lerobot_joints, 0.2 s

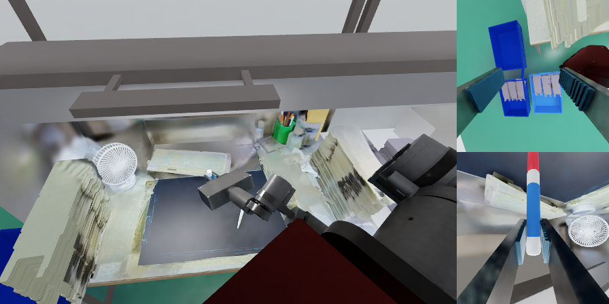R joints 99 -94 69 103 151 60 -149, 445 -297 147, 86 -11 -50, 12 99 -1, 16. L joints -141 -65 121 -121 -52 129 -13, 404 375 337, 29 -3 -96, -64 -75 -17, 74. Torso joints 176. Base. Head -39 45. Camera 39 -48 739, 55 -45 -71, -63 -78 0
{"right_j1.pos": 98.9, "right_j2.pos": -93.9, "right_j3.pos": 68.5, "right_j4.pos": 102.6, "right_j5.pos": 150.5, "right_j6.pos": 59.6, "right_j7.pos": -149.4, "right_grip.pos": 21, "left_j1.pos": -141.0, "left_j2.pos": -64.8, "left_j3.pos": 120.7, "left_j4.pos": -120.9, "left_j5.pos": -51.7, "left_j6.pos": 128.7, "left_j7.pos": -12.9, "left_grip.pos": 100, "t1.pos": 175.7, "forward.pos": 0.0, "left.pos": 0.0, "turn_left.pos": 0.0, "pan.pos": -38.9, "tilt.pos": 45.0}

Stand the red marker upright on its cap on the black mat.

{"right_j1.pos": 101.7, "right_j2.pos": -93.7, "right_j3.pos": 61.2, "right_j4.pos": 99.6, "right_j5.pos": 152.7, "right_j6.pos": 59.2, "right_j7.pos": -147.9, "right_grip.pos": 0, "left_j1.pos": -141.0, "left_j2.pos": -64.8, "left_j3.pos": 120.7, "left_j4.pos": -120.9, "left_j5.pos": -51.7, "left_j6.pos": 128.7, "left_j7.pos": -12.9, "left_grip.pos": 100, "t1.pos": 175.7, "forward.pos": 0.0, "left.pos": 0.0, "turn_left.pos": 0.0, "pan.pos": -38.9, "tilt.pos": 44.9}
